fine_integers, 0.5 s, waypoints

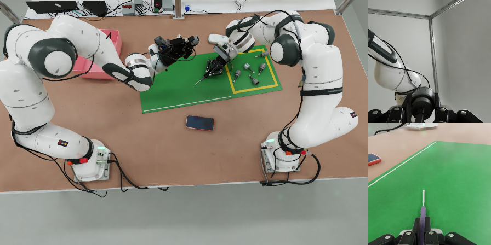R 463 -153 17, -52 73 -44, 82 57 -3, 10. L 423 -48 366, 14 -83 54, -9 54 84, 32. Camera -174 26 1018, 31 -2 -95, -4 -100 1
46334,-15288,1729,-9758,-18288,-5727,982,42279,-4812,36563,9929,812,1510,3229

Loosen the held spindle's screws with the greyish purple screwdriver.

46800,-16209,1812,-9378,-18519,-5833,30,42515,-4603,36512,9925,811,1562,17
